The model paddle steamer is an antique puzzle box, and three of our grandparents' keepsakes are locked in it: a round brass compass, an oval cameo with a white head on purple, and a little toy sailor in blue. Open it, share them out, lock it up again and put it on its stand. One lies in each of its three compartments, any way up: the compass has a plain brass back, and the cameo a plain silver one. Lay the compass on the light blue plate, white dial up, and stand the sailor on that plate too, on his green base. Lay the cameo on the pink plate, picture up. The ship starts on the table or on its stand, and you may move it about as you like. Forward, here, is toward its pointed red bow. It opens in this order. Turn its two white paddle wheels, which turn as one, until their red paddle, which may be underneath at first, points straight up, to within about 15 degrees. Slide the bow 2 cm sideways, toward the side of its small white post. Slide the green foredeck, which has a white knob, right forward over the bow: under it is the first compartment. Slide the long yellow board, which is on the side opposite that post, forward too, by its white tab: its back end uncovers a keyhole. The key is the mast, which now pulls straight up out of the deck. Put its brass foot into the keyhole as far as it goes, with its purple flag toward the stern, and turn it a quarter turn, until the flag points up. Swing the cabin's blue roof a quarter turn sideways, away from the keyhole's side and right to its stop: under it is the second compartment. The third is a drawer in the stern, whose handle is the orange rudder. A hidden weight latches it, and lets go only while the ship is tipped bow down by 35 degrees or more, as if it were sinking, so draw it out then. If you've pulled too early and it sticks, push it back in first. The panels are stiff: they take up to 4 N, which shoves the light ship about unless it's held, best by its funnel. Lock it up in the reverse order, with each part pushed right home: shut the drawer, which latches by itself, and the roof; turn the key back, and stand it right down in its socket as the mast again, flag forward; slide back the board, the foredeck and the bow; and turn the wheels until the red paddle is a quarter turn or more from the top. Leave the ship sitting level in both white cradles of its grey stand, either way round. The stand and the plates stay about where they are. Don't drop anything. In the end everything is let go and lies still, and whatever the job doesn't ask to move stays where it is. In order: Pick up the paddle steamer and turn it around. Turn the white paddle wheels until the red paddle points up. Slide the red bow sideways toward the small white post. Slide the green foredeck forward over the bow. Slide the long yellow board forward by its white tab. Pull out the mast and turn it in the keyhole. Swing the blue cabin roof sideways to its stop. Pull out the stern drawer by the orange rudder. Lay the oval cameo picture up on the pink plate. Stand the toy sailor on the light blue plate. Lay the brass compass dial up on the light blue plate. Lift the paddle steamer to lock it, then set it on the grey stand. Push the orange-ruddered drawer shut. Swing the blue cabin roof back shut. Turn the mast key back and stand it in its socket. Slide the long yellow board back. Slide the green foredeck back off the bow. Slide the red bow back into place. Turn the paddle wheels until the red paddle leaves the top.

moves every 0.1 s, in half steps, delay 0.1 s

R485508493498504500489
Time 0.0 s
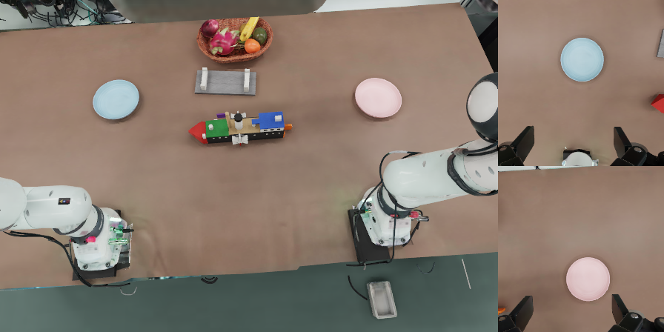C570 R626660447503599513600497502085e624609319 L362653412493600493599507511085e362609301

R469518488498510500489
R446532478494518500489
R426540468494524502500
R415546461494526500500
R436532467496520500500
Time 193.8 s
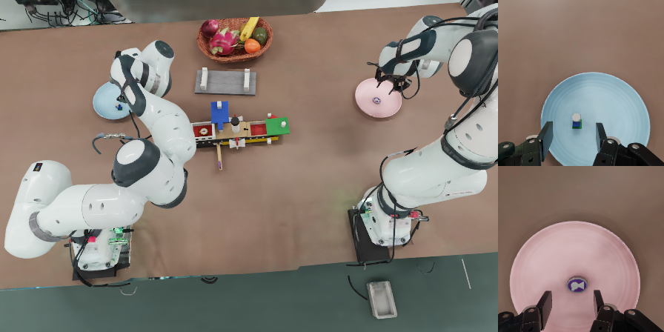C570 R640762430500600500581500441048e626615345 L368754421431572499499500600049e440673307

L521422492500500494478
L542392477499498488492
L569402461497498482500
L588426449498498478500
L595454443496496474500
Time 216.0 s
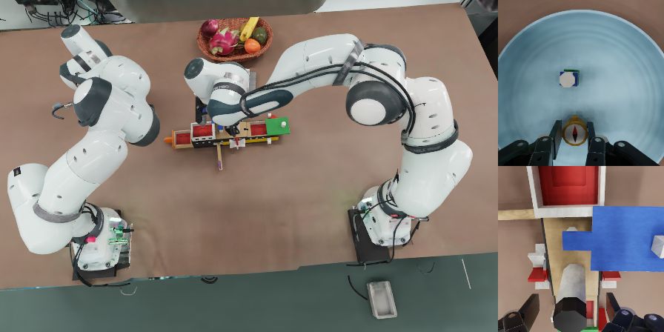C570 R488755386531595502491501600074e572641351 L355778435504600499400503494028e417665346

L487514517503502508514
L487514517503500508514
L487514515502500506514
L489512509500500506510
L492508505
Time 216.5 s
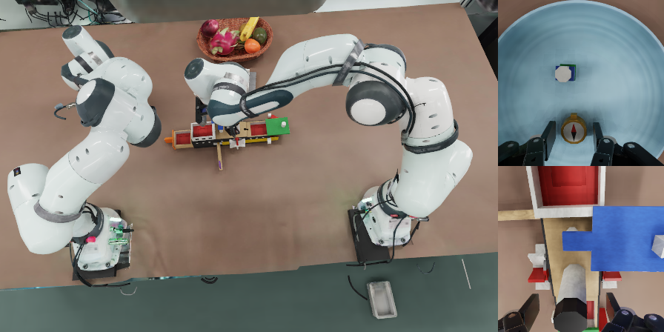C570 R488755386531595502492501600074e572641351 L354779437501600500400501495042e418667346

L496502504
L500496500
L502494498
L502494498
L502494498
L502494498
L502494498
L502496498
L504496496
L504498496
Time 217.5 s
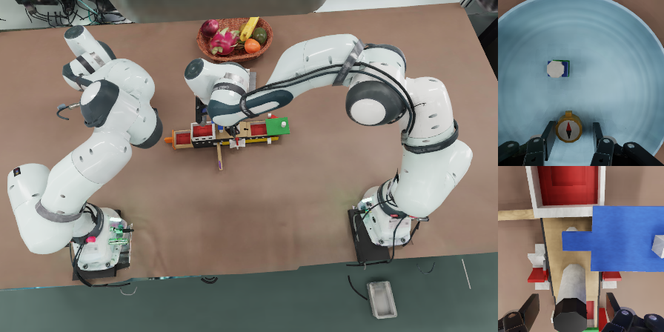C570 R488755386531595502491501600074e572641351 L353780438499600500400499495042e418669347

L504480496
L504462496
L504440496
L506428494
L509428489
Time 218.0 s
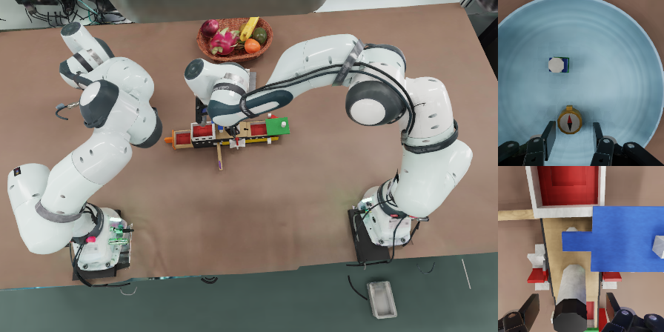C570 R488755386531595502491501600074e572641351 L352774439500600501400500494042e418667346

L509436485
L510448481
L506464478
L504472476
L502476476
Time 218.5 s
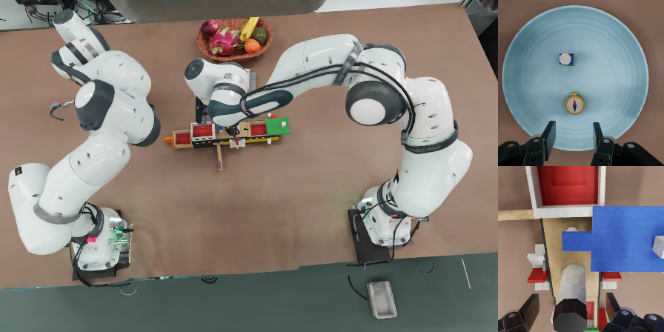C570 R488755386531595502491501600074e572641351 L353765440500600502400500494042e418663344

L502476474
L504476474
L504474476
L504476476
L504482476
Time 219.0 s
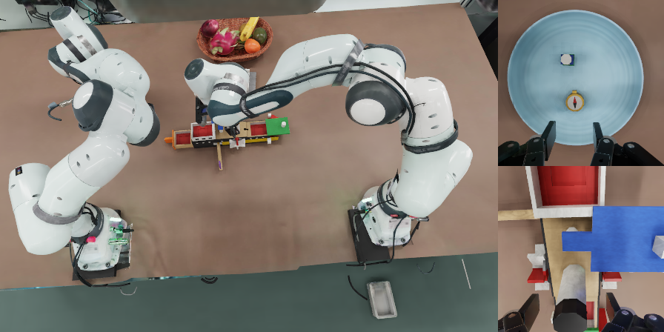C570 R488755386531595502491501600074e572641351 L353761440500600502400500494042e418662344

L504488476
L502492474
L502494474
L504494478
L505496486
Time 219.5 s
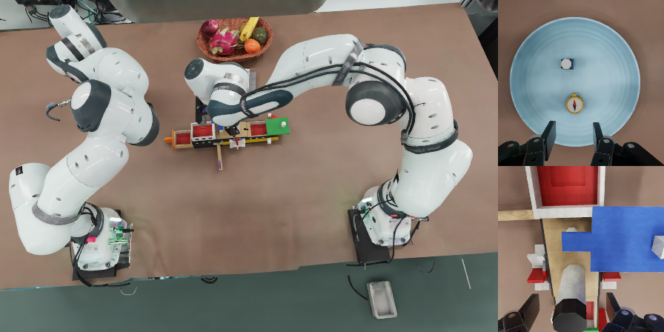C570 R488755386531595502491500600074e572641351 L353760438500600500400500494042e418660343

L502496494
hold
L496500504
L496502506
L496502506
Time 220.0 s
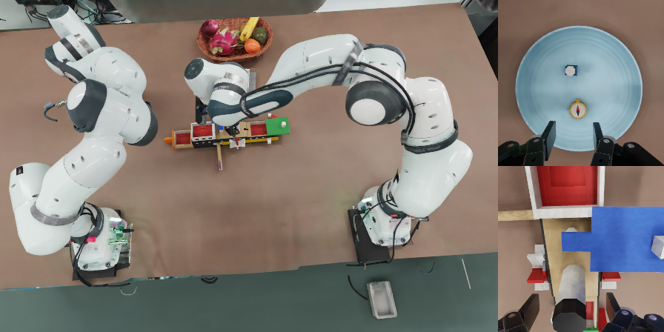C570 R488755386531595502491500600074e572641351 L354759437501600499400501494042e418658342

L496502506
L496504506
L496504504
L498504504
L498504504
L498504502
L498504502
L498504502
L498504502
L498504502
L498504502
L498502502
L498502504
L498500504
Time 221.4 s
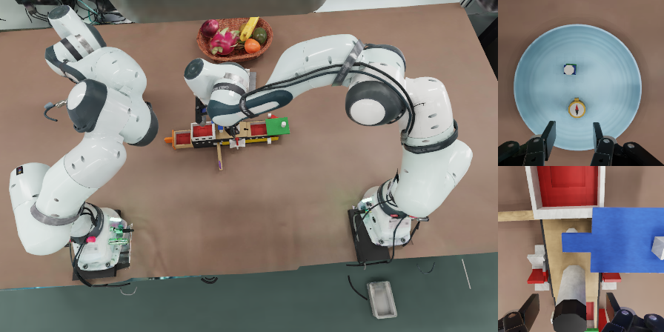C570 R488755386531595502491500600074e572641351 L353760437500600499400500495042e418659342

hold
hold
hold
hold
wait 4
R500500500500500500460 L500482496
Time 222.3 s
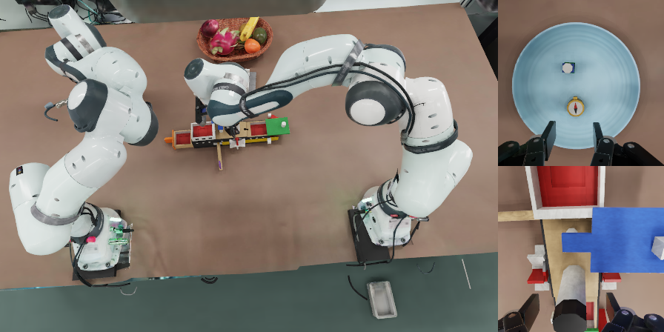C570 R488755386531595502491500600074e572641351 L353760437500600500400500495042e418659342

R500500500500500500460 L501464492
R500486500500500500460 L501436488
R500474500500500500460 L506410480
R500462500500498500460 L512394475
R500466498500498500466 L516416475
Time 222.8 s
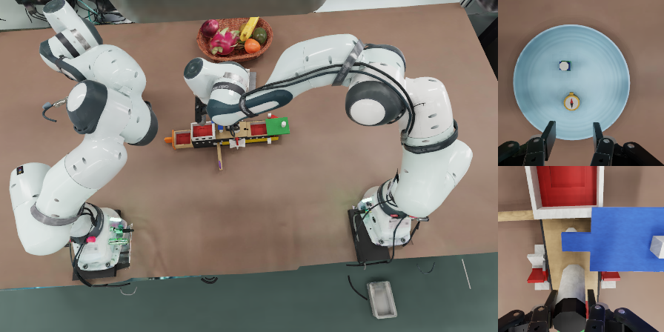C570 R488754386531595502492500600030e572641351 L351750438497600500400497495042e418657340

R502428498500498500470 L518400471498500494500
R504388500500498500469 L517382465499500492500
R513354519500498502469 L515358459499500492500
R523332534500496504490 L517342457499500490500
R535346543498494504490 L519374463499500490500
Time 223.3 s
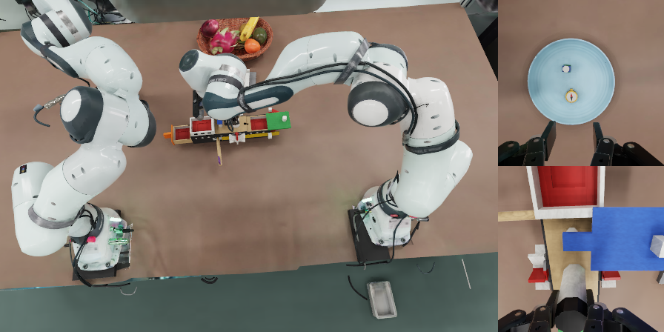C570 R488741389533594505491498600031e573639349 L351729435495600501400495495042e419651335

R544370548496494504490 L518412469499500488500
R548394550494494504490 L514446475497500490500
R546410550492494503490 L510474477497500492500
R544414550492494503490 L508488481496500494500
R540414549492496505490 L508494481496500494500
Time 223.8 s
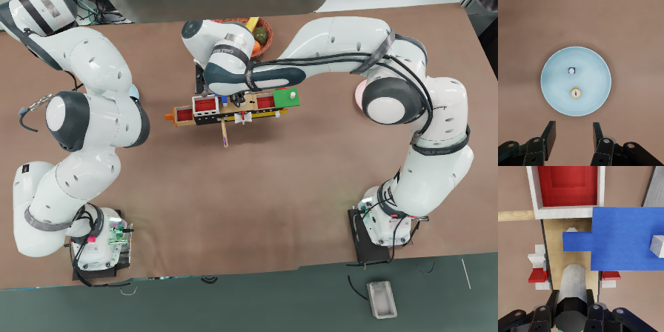C570 R495724401533594506489497599031e579633348 L353717433497600502400497494042e418645330

R542418553492494505490 L508496481496500494500
R545424560494494506490 L506496480496500494500
R547432560494494506490 L506496480496500494500
R547448560494494506490 L507496485497500492500
R542460551494494506490 L507496487499500492500
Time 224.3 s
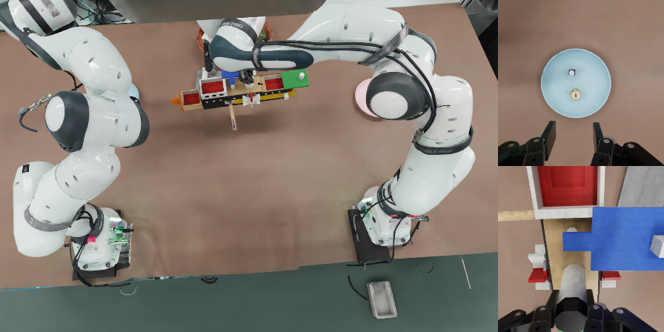C570 R503714414533594506487498599031e582632350 L353716432498600500400498494042e417644330

R537470543494494506490 L505498490
R530474532494494506490 L502500494
R524476526496494506490 L500502496
R517476519496494506490
R513476515496494506490 L498504502
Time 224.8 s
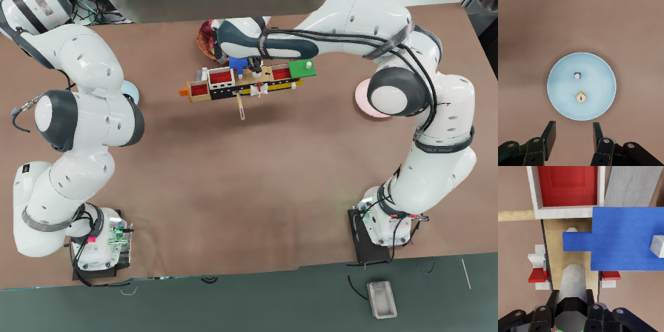C570 R509714422534594506486499599031e584632352 L354716430502600500400502494042e416641329

R509476515495494508490 L496502504
R509476515497494508490 L496502504
R511478517497494508490 L494502504
R511478519497496508490 L494502504
R507478515497496508490 L494502504
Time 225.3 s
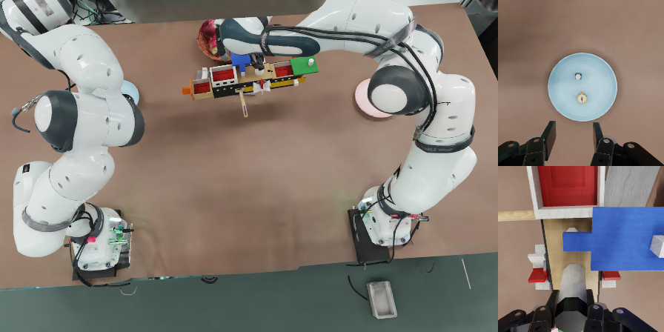C570 R511713424534594505485500599031e584632353 L354716430502600500400502494042e416641329

R503478510497496508490 L494502504
R500478506497494508490 L496502504
R498480504497494508490 L496502502
R496480502497496508490 L496502502
R496480502497496508490 L496502502
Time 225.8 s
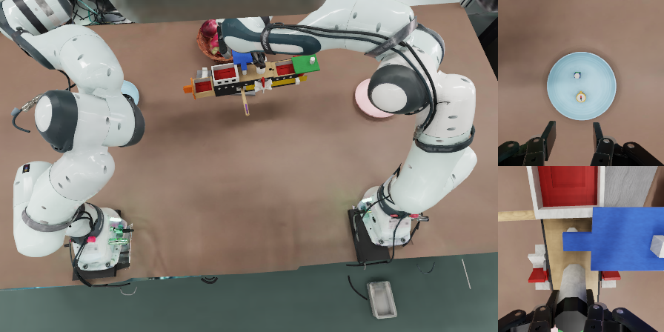C570 R511713425534594505484500599031e585632353 L354716431501600500400501494042e416642329

R498480502498496506490
R500484498
R502488496
R502496494
R502502494
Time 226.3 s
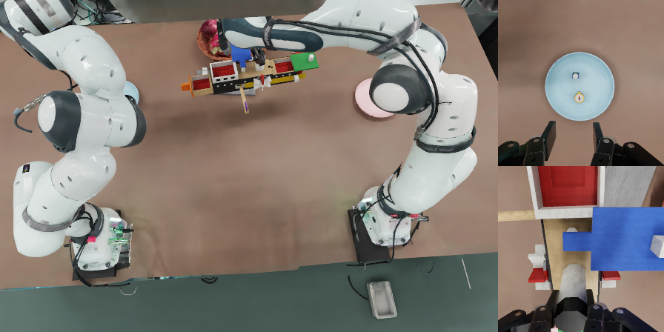C570 R511710426531595505482500598031e585631353 L354716431500600500400500494042e416642329

R504506496
R504506496
R504506496
R502504498
L504498502
